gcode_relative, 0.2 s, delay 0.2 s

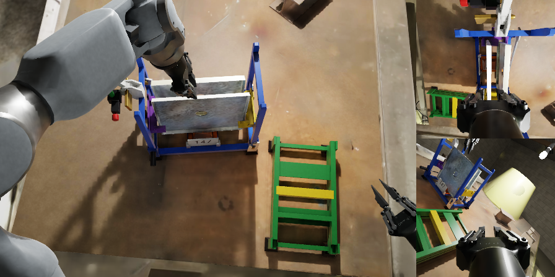R 387 -330 221, 83 48 -28, 54 -57 62, 21. L 557 124 308, 4 -26 -97, 99 14 0, 30. Camera 156 56 1149, 32 3 -95, 8 -100 0

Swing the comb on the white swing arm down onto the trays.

T1 G91 G1 X0.0 Y0.0 Z0.0 A0.0 B0.0 C0.0 S20.9
T2 G91 G1 X-1.7 Y-0.1 Z20.6 A-2.5 B0.1 C1.6 S41.7
